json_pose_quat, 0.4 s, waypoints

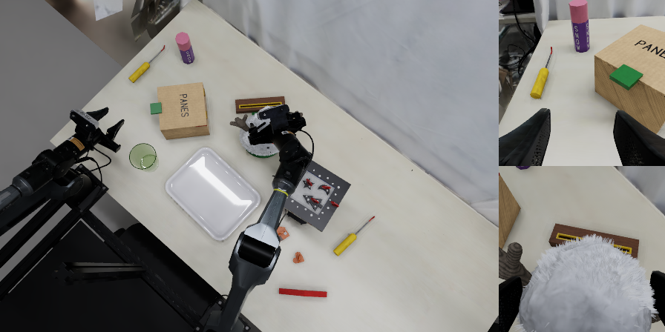R 514 -13 164, 32 62 -72, 88 -47 -1, 100. L 216 335 159, 88 14 -46, 10 -99 -12, 51. Camera 170 -243 1273, 18 16 -97, 67 -74 0
{"right": {"position": [0.514, -0.013, 0.164], "rotation": [0.197, -0.796, -0.475, -0.321], "gripper": 0.100}, "left": {"position": [0.216, 0.335, 0.159], "rotation": [0.079, -0.853, -0.010, -0.516], "gripper": 0.051}}

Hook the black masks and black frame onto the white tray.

{"right": {"position": [0.496, -0.040, 0.231], "rotation": [0.181, -0.810, -0.451, -0.329], "gripper": 0.059}, "left": {"position": [0.268, 0.377, 0.148], "rotation": [0.096, -0.867, -0.038, -0.488], "gripper": 0.050}}
